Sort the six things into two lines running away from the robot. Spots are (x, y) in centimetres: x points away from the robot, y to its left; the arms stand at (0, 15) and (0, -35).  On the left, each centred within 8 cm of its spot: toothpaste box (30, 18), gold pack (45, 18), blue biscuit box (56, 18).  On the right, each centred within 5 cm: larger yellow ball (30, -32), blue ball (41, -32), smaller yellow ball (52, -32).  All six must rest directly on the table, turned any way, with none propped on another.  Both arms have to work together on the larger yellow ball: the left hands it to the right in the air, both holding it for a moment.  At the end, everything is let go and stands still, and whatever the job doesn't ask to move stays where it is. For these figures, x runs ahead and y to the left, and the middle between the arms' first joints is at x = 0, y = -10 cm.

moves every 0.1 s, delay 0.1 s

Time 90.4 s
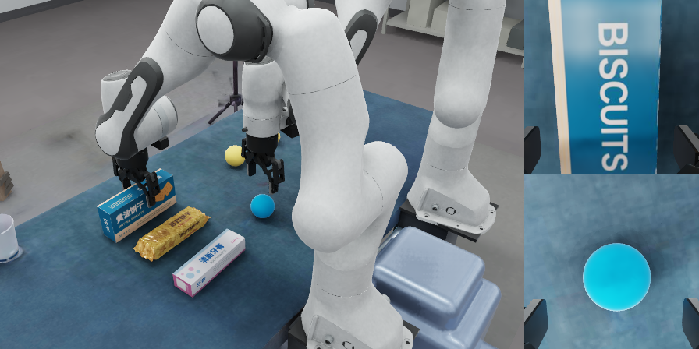C536 R503691497500600502559501419085e591554511 L426699495499600499578501437085e503565441

R499554497 L504423498500500498500
R499558496496500500500 L504416497
R499548495496500500500 L504431496
R497537494496500501500 L504449495
R494522494497500501500 L504473495
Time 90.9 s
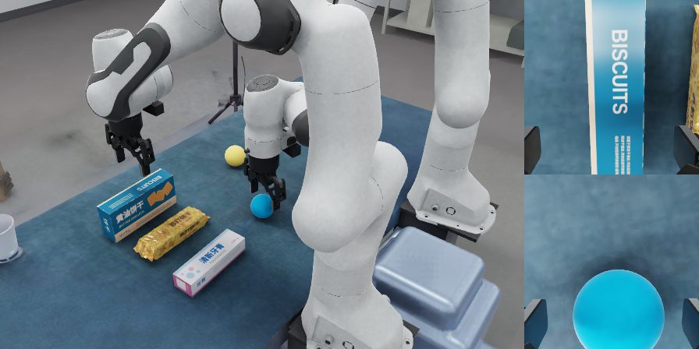C536 R505706498502600502559501419085e581558516 L425675496498600501578503438085e512557434

R492512494 L503489495498500497500
R492506494498500502460 L502497496498500497500
R493504495498500502460 L502499497498500498500
R494504495498500502460 L501499497
R495505496498500502460 L501499497
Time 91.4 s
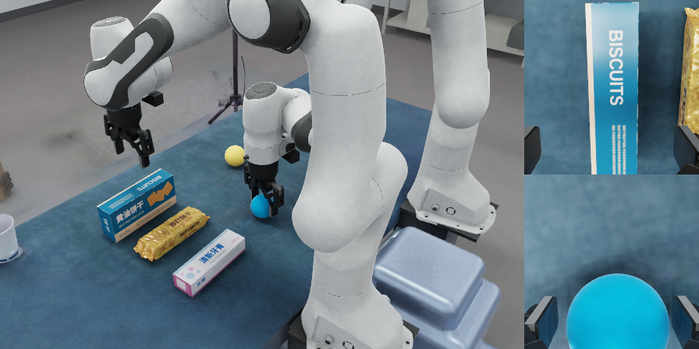C536 R504709498502600501559500419067e577561517 L426671495498600501578502438085e514556432

R496505497498500501460 L501498498
R498504498499500501460 L500498499
R498503498499500500460 L498497500
R499502498500500500460 L498498500
R500502499500500500460 L498499500
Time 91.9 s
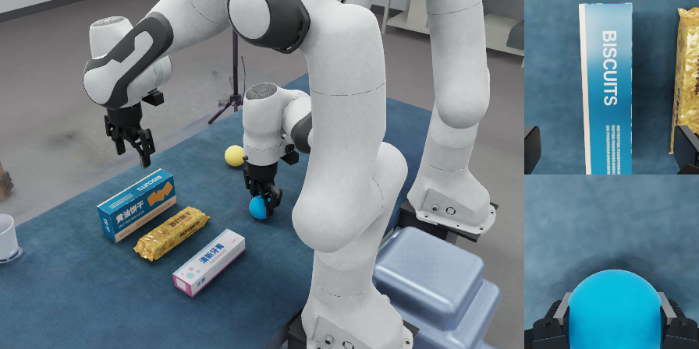C536 R503710497500600500559500419046e576561517 L427670494500600500578500437085e514556432

R500502499
R500502499
R500502499
R501502499
R501502499
R501502499
R501502499
R501502499
R501502499
R501502499
R501494499 L504502505
R501486499 L510503511
R506468510499499500490 L524509526
R512450521500498499490 L538513540
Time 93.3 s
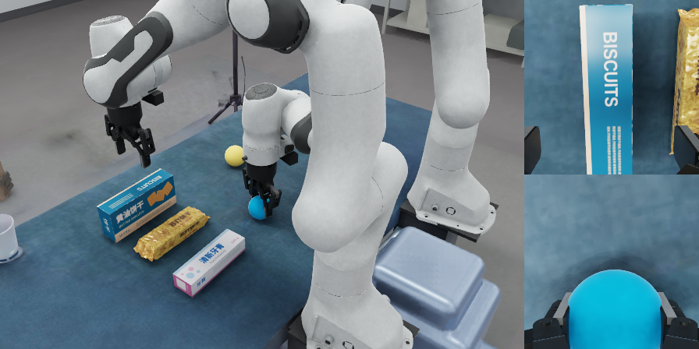C536 R502709497500600500559500419046e577561517 L427671496500600500578500437085e514556433

R524444549501494499490 L552519555
R538445574503491500490 L561523563
R551457591503490500490 L565525566
R559470597503489499490 L565526566
R562480596503488499490 L563525565
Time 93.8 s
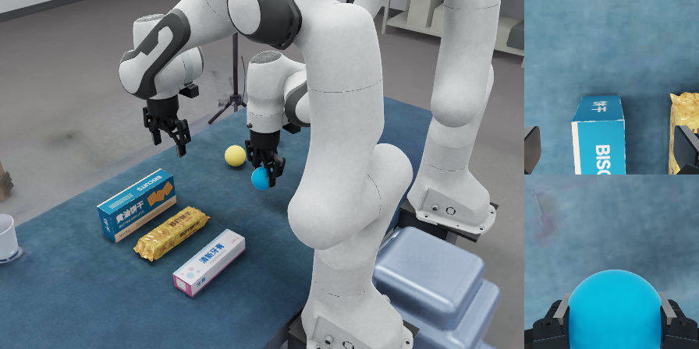C536 R506696515499600498563499423046e590554516 L447677517501600499577498436085e516558439

R561486592502488499490 L561525564
R558492588501488499490 L558524566501498501500
R555496586501488499490 L557523568502498501500
R549504576500489499490 L550521564502498501500
R543512566500490500490 L544520558502497502500
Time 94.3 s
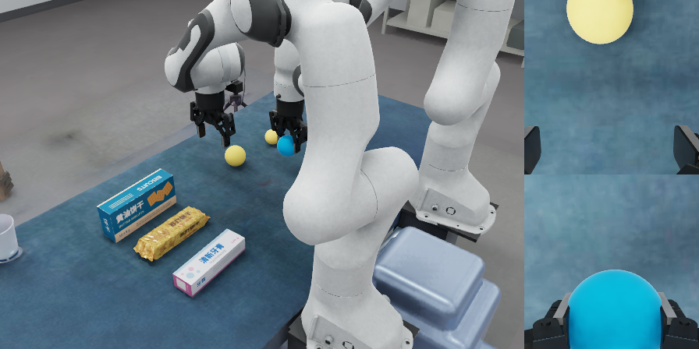C536 R524695551500600500572499431046e599552519 L473685540501600498576498435085e518562450

R532521546501492500490 L530516544502497502500
R522529529500493500490 L519512533502497501500
R513529511500495500490 L508507521502497501500
R507526503499496500490 L500503512502497501500
R504518500500497500490 L498501507502498501500
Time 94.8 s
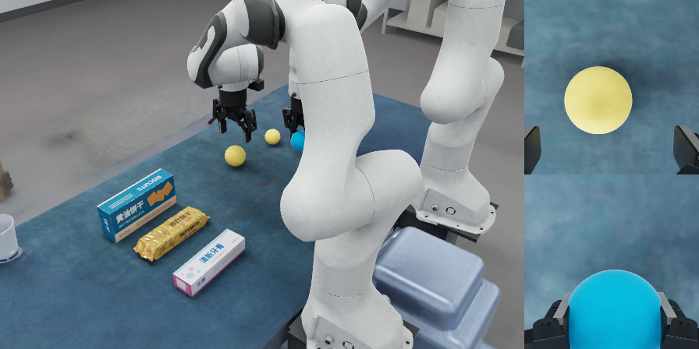C536 R533704567501600500576500435046e596554528 L484690553501600498577498436085e519567458

R503511501 L499500505502498501500
R502505503 L499500504
R501502503 L500500503
R500499503 L500500503
R501497502 L500500502
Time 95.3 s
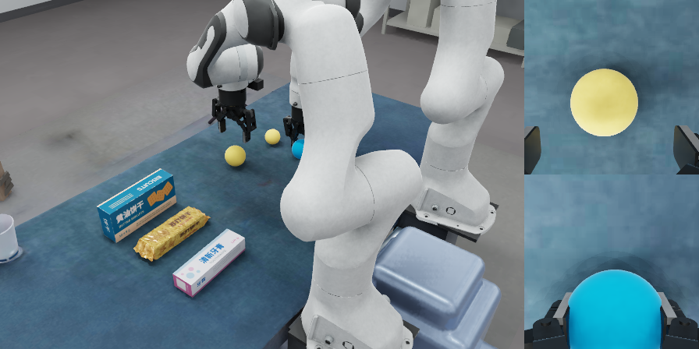C536 R534710567501600500578499437046e592557532 L483690554500600499577499436085e518567459

R503497500500500501539
R505497499500500501539
R505497498500500501539
R506497498500500500531
R506495499500500500522
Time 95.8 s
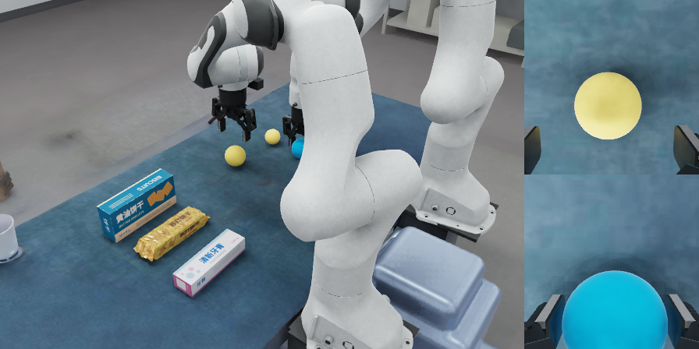C536 R534710567500600500578500437067e591557532 L483690555500600500578500437085e518568459

R505494499500500500513
R505494500500500500505
R505494500
R505494500
R505494500
R505494500
R505494499
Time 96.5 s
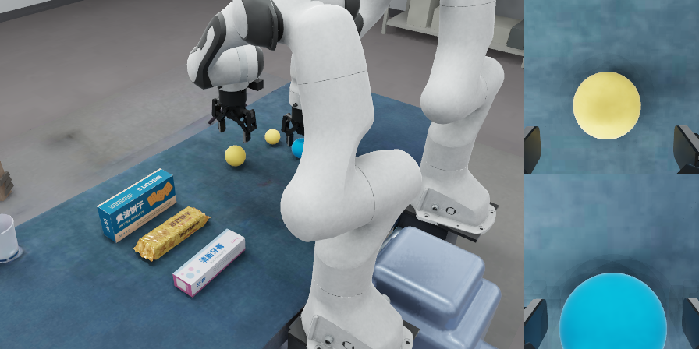C536 R534710567500600500578500437084e592557532 L483691555500600500578500437085e518568459

R503496498
R502497498
R501499498
hold
hold
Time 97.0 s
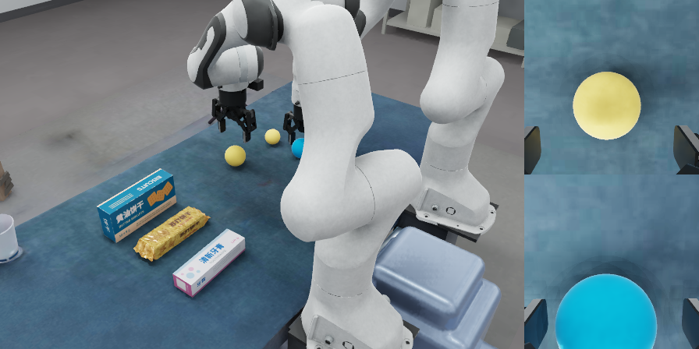C536 R535709567500600500578500437084e593556531 L483691555500600500578500437085e518567458

hold
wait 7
R499493500 L500507500
R499485500 L500513500
R497465498498504503500 L500530501
R495445496495508505500 L499545503
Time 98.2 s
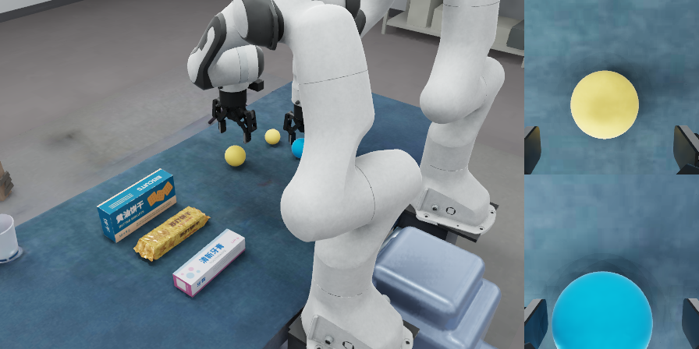C536 R535708566501600498577499437084e595555529 L484691554500600500578500437085e518568459

R493434489489516509500 L498554505
R492430483484522512500 L497556506
R491437478478528513500 L496547507
R490445475474531513500 L495535508
R490454475470532511500 L494521509
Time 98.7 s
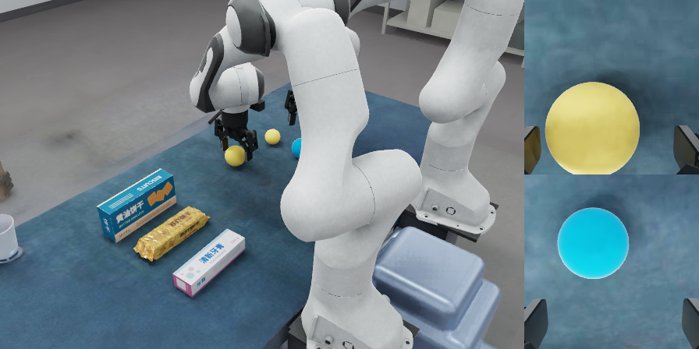C536 R531687560486597480559492420084e607550516 L484707553501600500577499436085e515573464

R489460475467532510500 L494511510
R488463475464531507500 L494506510500498501460
R488464476462531504500 L495504510500498501460
R487464476459530500500 L495505509500498501460
R487464476458529498500 L495506508499499501460
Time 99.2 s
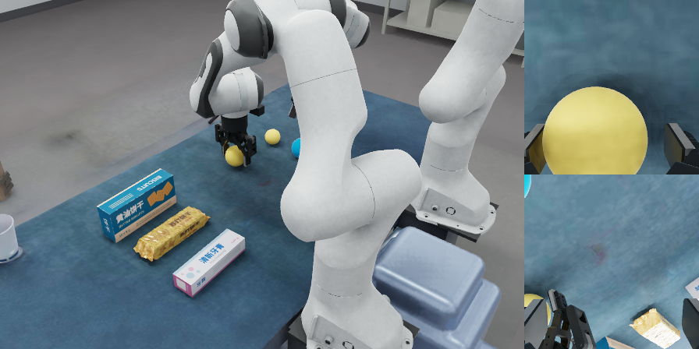C536 R527672548461577450528458414084e614549511 L484709553501600500577500437068e514575465

R488464476456526496500 L496506507499499501460
R488465477454523494500 L498506505499499500460
R489467477452520492500 L500505503499500500460
R489470478451517491500 L500504500499500500460
R490476480455513490500 L501503499499500500460
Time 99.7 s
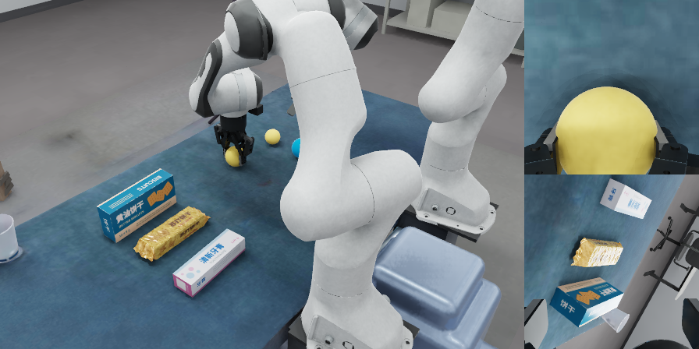C536 R521657537443542430506417445084e614549514 L483710555500600501578501437049e514576467

R492480482458509490500 L501503498
R495488487467505491500 L501503498
R497493491475503492500 L501503498
R500499496484502493500 L501503498
R501501499490501494500 L501503498
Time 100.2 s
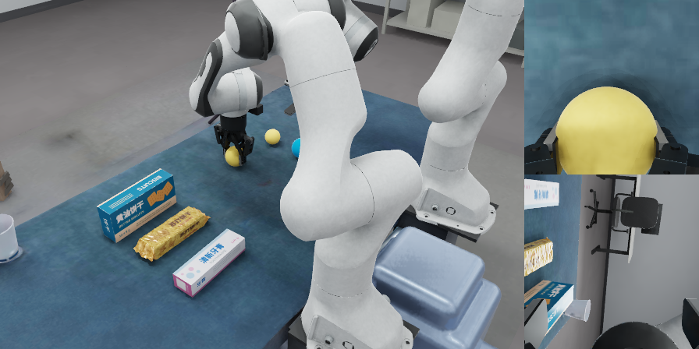C536 R518648531438514423497401484084e611550520 L483710556500600500578501437049e514577467

R502503501494500495500 L501503498
R502503501496500495500 L501503498
R502503502496500495500 L501503498
R502504502496500495500 L501503498
R502504501497500496500 L501503498
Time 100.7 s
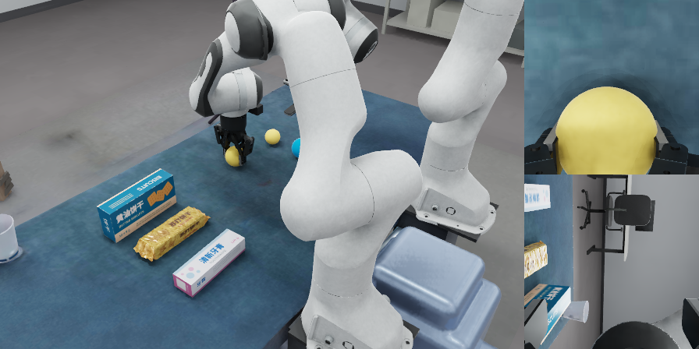C536 R518648531437512423495401488084e610550521 L483710556500600500578501437049e514577467

R502504500498499498500 L501503498
R501503499 L501503498
R501502498 L501503498
R500501498 L501503498
L501503498
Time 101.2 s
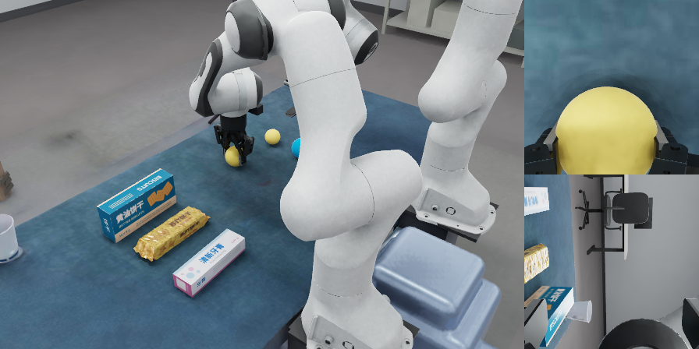C536 R518649531437511423493401492084e609550522 L483710556500600500578501437049e514577467

L501503498
L501503498
L501503498
L501503498
L501503498
L501496498
L501488498
L503468495501500498490
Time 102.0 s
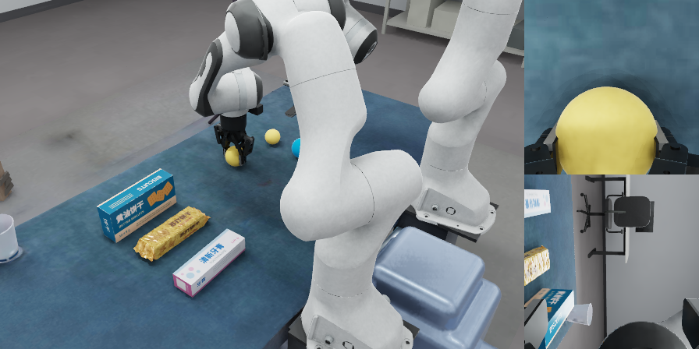C536 R518649531438512422493401491084e609550522 L483710556500600500578500437049e514576466

L505448492504500496490
L513429482511500491490
L520416471517501485490
L527416455522502481490
L529423444526502480490
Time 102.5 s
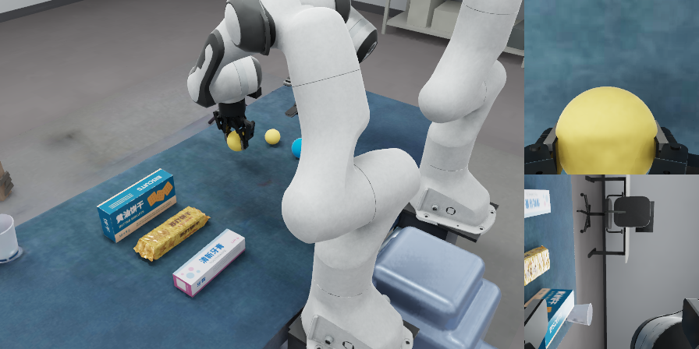C536 R518649531438512422493401491084e609550522 L486695557510599510579499439049e516569458

L530434437529502481490
L531443434530501482490
L531449433530501483490
L533450434530501482490
L533449437531500482490
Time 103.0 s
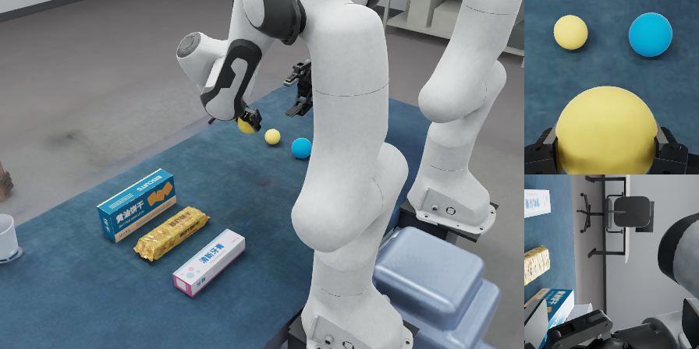C536 R518649531438512422493401491084e609550522 L496673542540581544578495438049e524554436

L533449440531500482490
L529453446529499485490
L526458451526498487490
L521468462521498491490
L516476471516498494490
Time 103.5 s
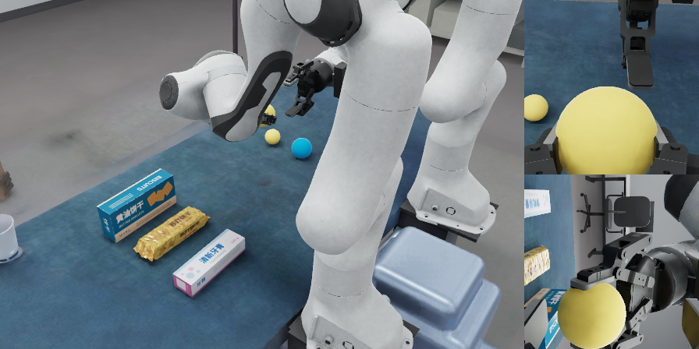C536 R518649531438512422493401491084e609550522 L506657526558549565577495436049e536549422

L511485481511498498490
L507490487508497500490
L505493490506497502490
L504494491505497502490
L503494491504498503490
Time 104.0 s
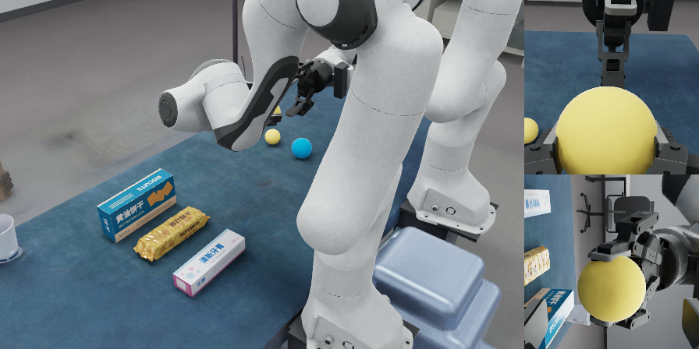C536 R518649531438512422493401491084e609550522 L509653522560541569577496436049e539549419

L503494491504498503490
L503495492504498502490
L503496493503498502490
L502498496
hold
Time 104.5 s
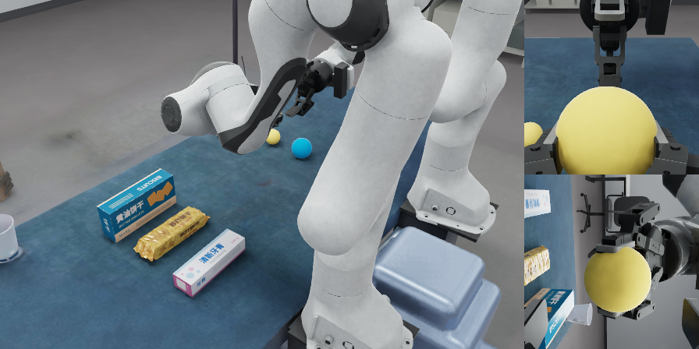C536 R518649531438512422493401491085e609550522 L509652520558539572578500437049e542549417

hold
L500501503
L499502503
L498502502
L498502502
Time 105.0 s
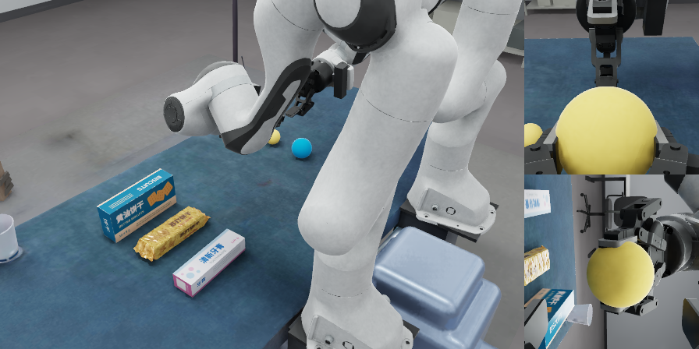C536 R518649531438512422493401491085e609550522 L510652519557539572578501438049e544549416

L498502502
L498502502
L498502502
L498501502
L498501502
L498500502
L499500501
hold
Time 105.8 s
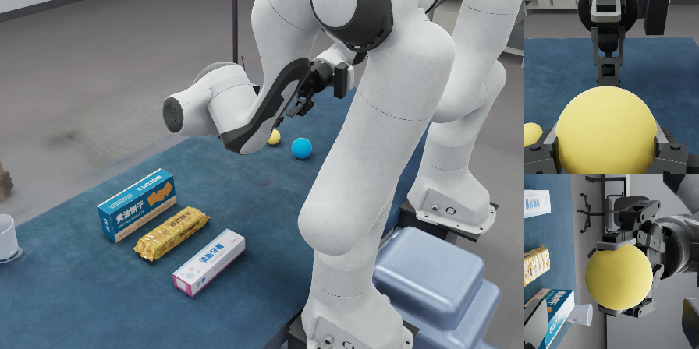C536 R518649531438512422493401491085e609550522 L509652520558539572578500438049e543549417

hold
R497499495
R493499489
R482500476
R472501464
R468504459
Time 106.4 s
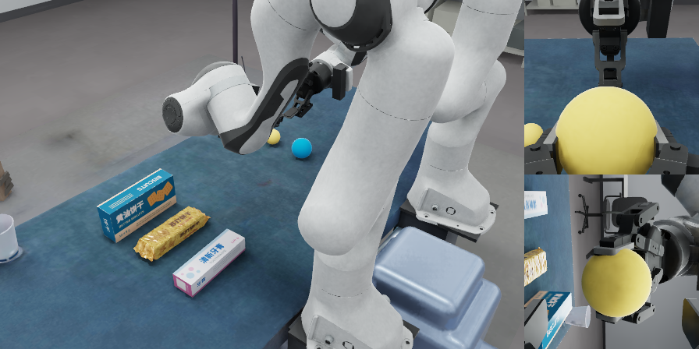C536 R516649528438511422493401492085e608550521 L509652520558539572578500438049e543549417

R469505459
R476505469
R482504479
R489503491
R494502498
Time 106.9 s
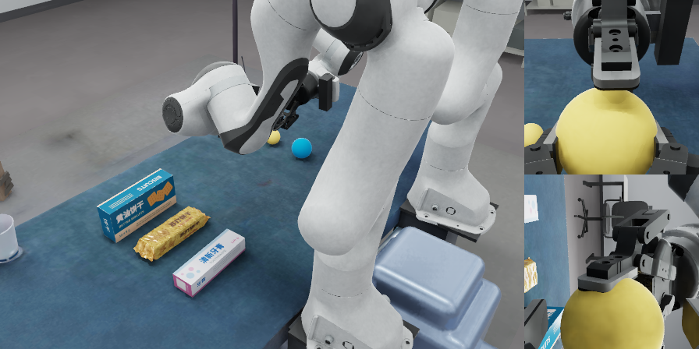C536 R507650515439511421493401492085e606550519 L509652520558539572578500438049e543549417

R496502501501502500460
R496502501501502500460
R496502501501502500460
R496502500501502500460
R497502499501502500460
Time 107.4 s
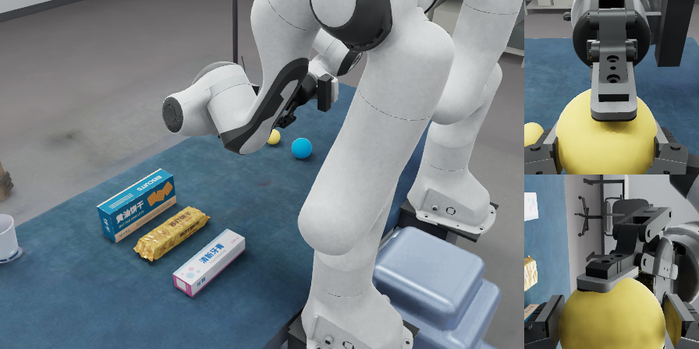C536 R506650515439511422493401491058e606550519 L509652520557539572578500438049e543549417

R498500498501501500460
R498499497501500500460
R499499497501500500460 L502499500
R499499498500500501460 L502499500
R499498498 L503499500
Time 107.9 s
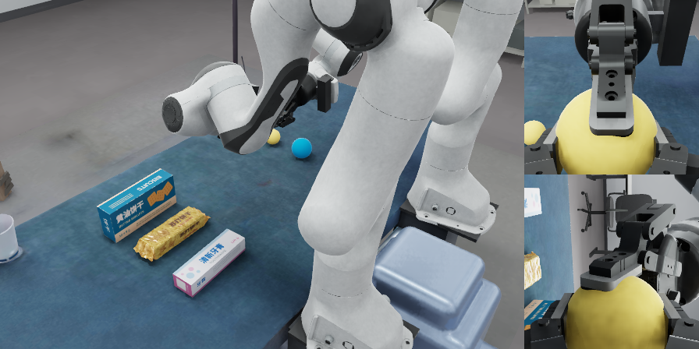C536 R506651515437513423492401490048e606550518 L509652520557539572578501438049e543549417

R499498498 L503499500
R500498498 L503499500
R500498498 L503499500
R500499498 L503499500
R500499498 L503499500
R500499498 L503499500500501499536
R500499498 L503499500500501499536
R500499498 L503499500500501499536
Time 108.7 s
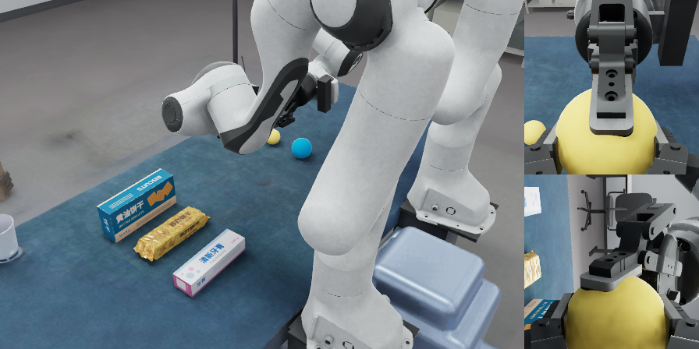C536 R506651515437512423492401491048e607550518 L509652520557539572578501438052e543549417

L500500500499500500530
R501501505 L493498494499499500521
R502501508 L487496489499499500512
R506500514 L475487475
R511499519 L464479463
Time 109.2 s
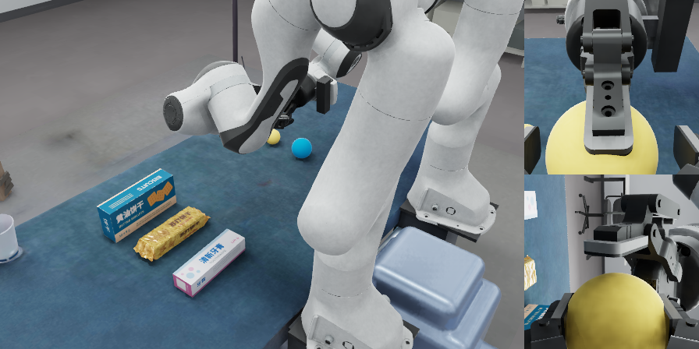C536 R505650513438511422493401491048e607550518 L510652519559539570577500436085e543549416

R521505524505499496490 L457474456
R529510527510498492490 L455472455500497500500
R538520529519496486490 L464477465
R543529531525496481490 L473482475
R546534530530496477490 L483489487
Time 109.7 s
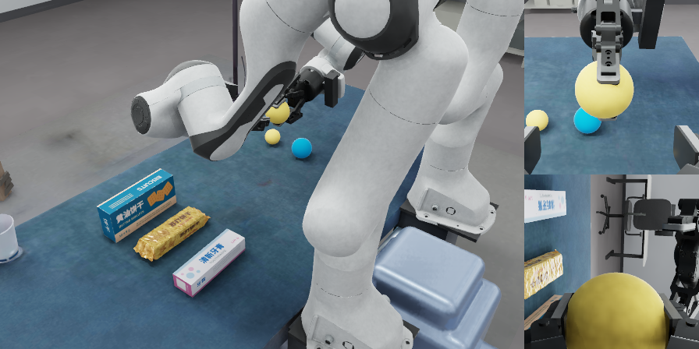C536 R513654522440524423488403479048e610550517 L498644504559539571577500436085e545549412

R548536529532496476490 L490494494
R549537529533495475490 L492497497
R549538528533494474490 L492498498
R549539529533494474490 L492498498
R548539530533494474490 L492498498
